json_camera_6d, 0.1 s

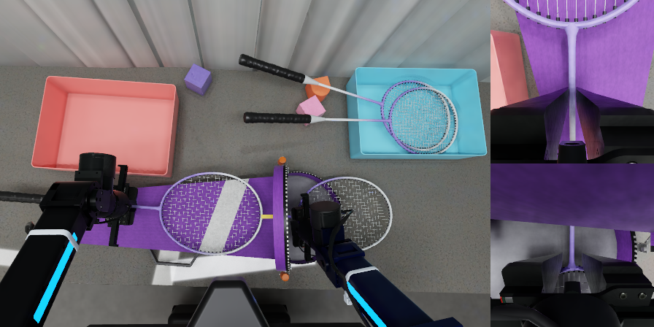R 126 143 835, -27 -16 95, -7 -98 -19, 27. L -264 102 749, 5 17 98, -8 98 -17, 8. Camera 897, 3 -17 -98
{"right": {"position": [0.126, 0.143, 0.835], "rotation": [-0.960, 0.117, -0.256, -0.069, -0.979, -0.190], "gripper": 0.027}, "left": {"position": [-0.264, 0.102, 0.749], "rotation": [0.995, 0.075, -0.063, -0.085, 0.982, -0.170], "gripper": 0.008}}

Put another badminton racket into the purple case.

{"right": {"position": [0.128, 0.142, 0.830], "rotation": [-0.962, 0.094, -0.256, -0.057, -0.987, -0.147], "gripper": 0.028}, "left": {"position": [-0.264, 0.101, 0.749], "rotation": [0.995, 0.074, -0.065, -0.084, 0.982, -0.169], "gripper": 0.000}}
